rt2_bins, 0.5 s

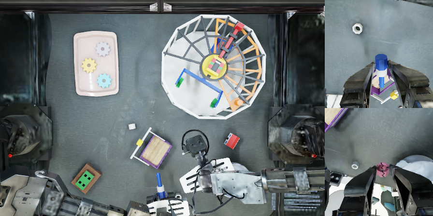R -115 -128 112, -17 4 -98, 36 -93 -10, 21. L -187 -5 101, 0 1 -100, -17 99 1, 22. Camera 113 0 897, -3 -1 -100, 0 -100 1

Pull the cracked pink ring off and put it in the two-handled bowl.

0 114 82 129 136 119 142 209 128 128 128 128 128 128 255
